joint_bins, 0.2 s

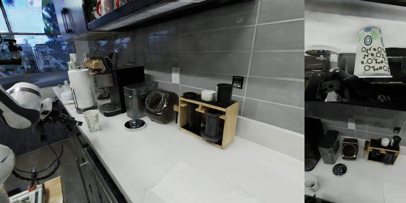R joints 47 -16 19 -159 -97 144 135, 281 375 92, 79 22 -58, -27 96 -1, 88. Camera 228 -463 445, 51 79 -34, 83 -56 -6

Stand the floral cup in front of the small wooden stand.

127 137 127 133 121 126 133 254
